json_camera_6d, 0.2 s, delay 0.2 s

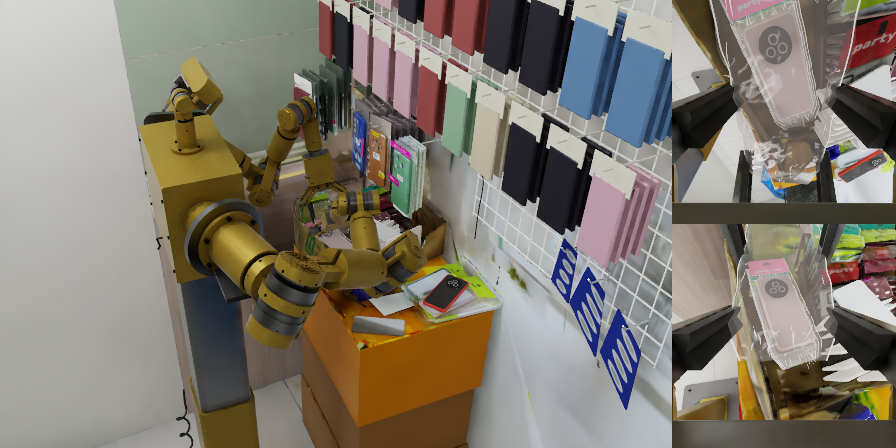R -7 19 2112, -6 18 98, 96 -24 10, 82. L -23 -19 2175, 17 85 50, 96 -25 11, 83. Camera 1348, 0 -83 -56
{"right": {"position": [-0.007, 0.019, 2.112], "rotation": [-0.257, -0.953, 0.163, 0.965, -0.243, 0.103], "gripper": 0.082}, "left": {"position": [-0.023, -0.019, 2.175], "rotation": [-0.215, -0.464, 0.859, 0.963, -0.250, 0.106], "gripper": 0.083}}

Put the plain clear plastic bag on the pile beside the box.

{"right": {"position": [-0.007, 0.019, 2.112], "rotation": [-0.257, -0.953, 0.163, 0.965, -0.243, 0.103], "gripper": 0.076}, "left": {"position": [-0.023, -0.019, 2.175], "rotation": [-0.215, -0.464, 0.859, 0.963, -0.250, 0.106], "gripper": 0.091}}
